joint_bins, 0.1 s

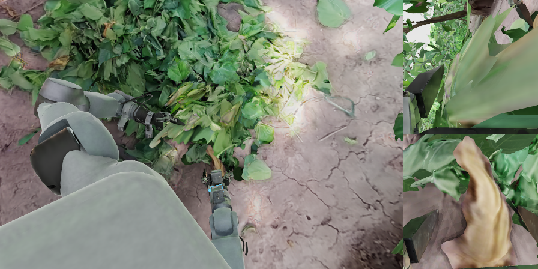R joints -68 70 -26 78 -4 -12 -4, 258 98 108, 40 60 -70, 88 -45 12, 88. L joints 70 -43 20 -42 85 -37 -88, 233 284 244, 53 -85 -2, -24 -13 -96, 81. Camera 123 20 1287, 15 19 -97, 79 -61 0

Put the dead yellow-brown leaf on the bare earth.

128 129 128 127 128 128 128 218 128 128 128 128 128 128 128 203
